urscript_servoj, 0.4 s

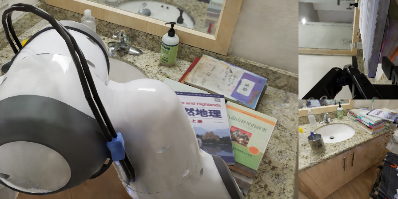R joints -80 14 -16 -147 81 84 105, 366 229 143, -6 100 -1, 4 -1 -100, 46. Camera 210 -266 813, 13 72 -68, 99 -10 8
servoj([-1.3962, 0.2453, -0.2820, -2.5645, 1.4184, 1.4610, 1.8348])
rq_move(123)

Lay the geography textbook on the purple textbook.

servoj([-1.4011, 0.3053, -0.2787, -2.4627, 1.3685, 1.4219, 1.8743])
